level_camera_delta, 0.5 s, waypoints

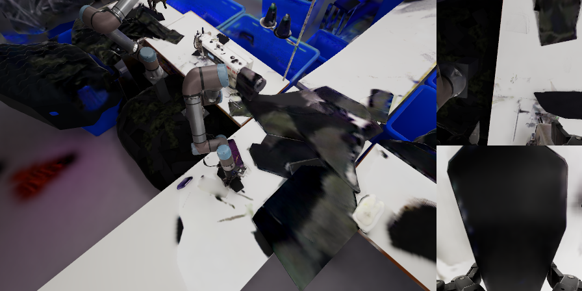R 97 1323 394, 26 91 -33, 79 0 61, 82. L -439 964 1632, 23 95 -20, 65 0 76, 88. Camera 1360, -1 89 45, 100 1 0

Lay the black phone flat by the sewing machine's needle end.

R501489499500500500460 L500500500
